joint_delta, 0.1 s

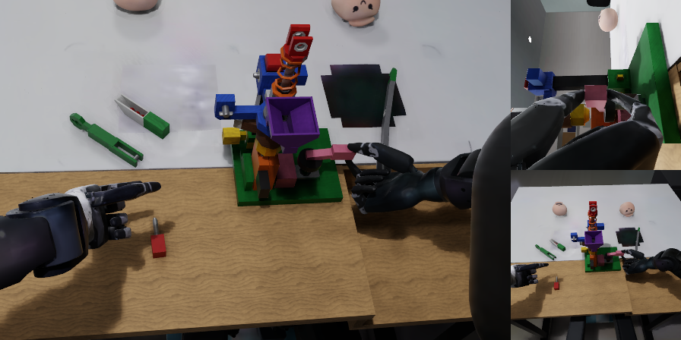R joints -48 -38 53 10 158 10 -48, 525 -107 81, 68 73 2, 0 3 -100, 21, tips -3 96 168, -4 136 184, -16 93 120, -33 96 122, -55 97 120. L joints -65 74 -81 -31 -129 4 52, 417 216 157, 43 -88 -19, 49 41 -77, 46, tips -1 104 160, -1 174 167, 8 104 106, 27 105 107, 46 109 110. Camera 3 195 849, 53 -16 -83, -9 -99 13

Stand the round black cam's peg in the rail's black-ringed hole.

R498501507501492496495479i500500500 L500500500500500500500504t500501500i500500500
